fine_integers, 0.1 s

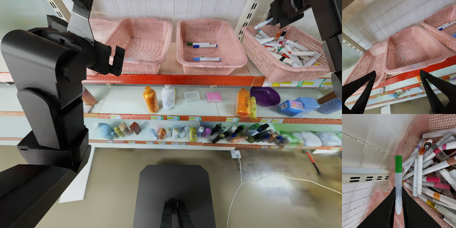R 770 -373 143, 72 -11 -68, -65 -43 -62, 12. L 529 216 171, 93 0 -37, -15 -91 -39, 99. Base. Camera 218 26 338, 50 0 -87, 1 -100 0
77040,-37336,14343,-21751,14403,-10288,1233,52895,21601,17109,-23595,5187,-15983,9911,0,0,0

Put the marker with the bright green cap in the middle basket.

76503,-37105,14236,-22161,13897,-10376,0,52895,21605,17109,-23596,5181,-15978,9911,-1,0,-2
